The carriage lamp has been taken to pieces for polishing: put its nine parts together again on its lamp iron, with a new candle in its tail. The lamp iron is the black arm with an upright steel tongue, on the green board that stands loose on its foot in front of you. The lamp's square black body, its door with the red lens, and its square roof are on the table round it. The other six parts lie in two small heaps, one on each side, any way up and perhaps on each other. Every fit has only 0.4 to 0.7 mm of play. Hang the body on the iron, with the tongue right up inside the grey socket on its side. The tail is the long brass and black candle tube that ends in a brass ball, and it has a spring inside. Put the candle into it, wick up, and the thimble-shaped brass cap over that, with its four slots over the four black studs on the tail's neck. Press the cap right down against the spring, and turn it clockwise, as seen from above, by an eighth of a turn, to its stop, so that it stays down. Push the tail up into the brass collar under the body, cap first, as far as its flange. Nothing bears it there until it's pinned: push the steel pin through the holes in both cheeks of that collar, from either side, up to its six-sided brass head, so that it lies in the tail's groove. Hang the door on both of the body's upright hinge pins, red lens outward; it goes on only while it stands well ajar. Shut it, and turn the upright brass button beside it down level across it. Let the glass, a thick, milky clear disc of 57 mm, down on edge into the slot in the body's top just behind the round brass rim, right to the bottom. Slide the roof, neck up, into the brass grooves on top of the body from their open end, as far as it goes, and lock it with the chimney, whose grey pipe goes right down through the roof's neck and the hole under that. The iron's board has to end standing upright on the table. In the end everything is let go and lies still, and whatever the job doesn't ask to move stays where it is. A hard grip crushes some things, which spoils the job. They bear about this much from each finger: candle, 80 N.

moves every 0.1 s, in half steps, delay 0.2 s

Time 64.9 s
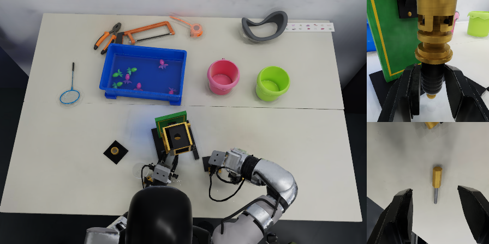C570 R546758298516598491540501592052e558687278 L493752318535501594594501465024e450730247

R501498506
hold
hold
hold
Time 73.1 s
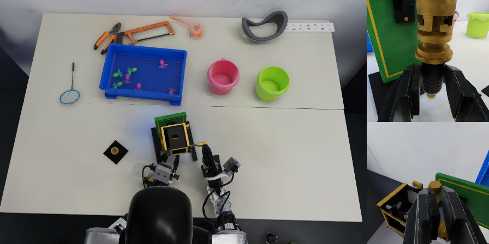C570 R516733317472449582494586551013e534730241 L494751317534502594594501466024e449730245

hold
hold
hold
L506500499
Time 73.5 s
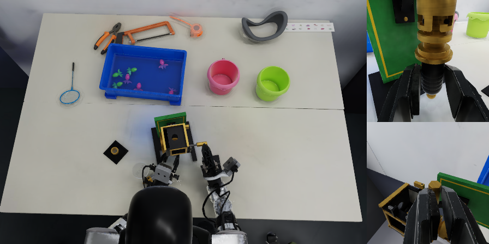C570 R516732317472448581493585552013e534730241 L494751317534502594594501466024e449730245

L510496499
L510496499
L506498502
hold
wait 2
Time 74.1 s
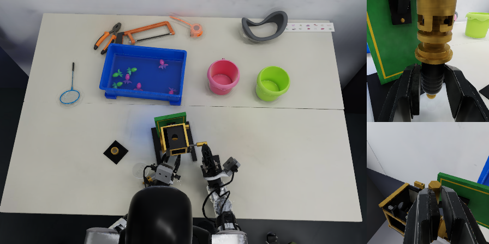C570 R516732317472448581493585552013e534730241 L495750317535502594594501465024e450730245

hold
L502496501
L500494500
L500490500
L498492499
L498490499
